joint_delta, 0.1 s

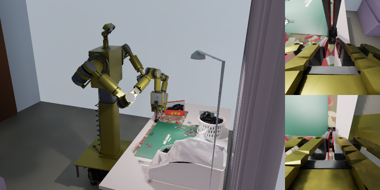R joints -44 96 -149 86 39 -113 -17, 452 -155 40, -1 0 -100, -100 7 1, 6. L joints -125 -98 146 -76 -54 62 39, 454 -99 24, -4 -74 -67, -100 5 -1, 21. Torso joints 128. Base. Camera 786 -1916 872, -23 91 -34, 97 25 0

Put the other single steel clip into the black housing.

R497501504502496497497498 L500500500500500500500495 B500500500
